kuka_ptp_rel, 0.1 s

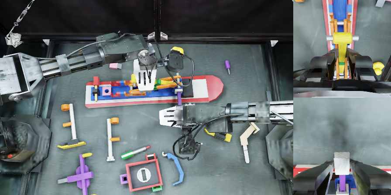R joints -8 13 19 -17 55 -91, 107 -85 50, 26 1 -97, -6 100 0, 23. L joints 25 25 -12 1 74 21, 208 39 109, 3 -4 -100, 100 7 3, 15. Camera -127 -7 849, 35 5 -94, 3 -100 -4

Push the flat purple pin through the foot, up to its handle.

R: GRIP(0.0)
L: PTP_REL {A1 0.04, A2 0.00, A3 0.02, A4 -0.06, A5 -0.03, A6 0.00}
L: GRIP(0.0)
